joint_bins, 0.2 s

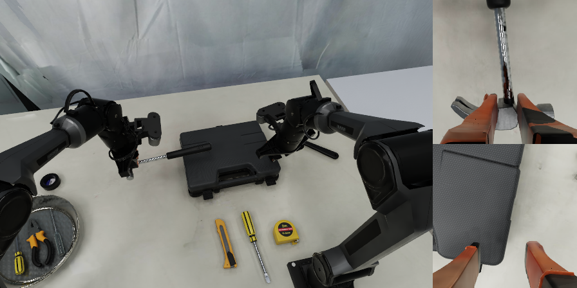R joints 0 93 -52 -2 42 -10, 315 -293 99, 20 -2 -98, 21 -98 6, 41. L joints -25 109 -81 -4 59 66, 351 96 131, 4 -7 -100, -100 3 -5, 19. Camera -92 -15 717, 60 -15 -78, -21 -98 2

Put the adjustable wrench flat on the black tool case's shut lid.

121 137 114 129 136 110 108 120 135 117 129 129 120 0
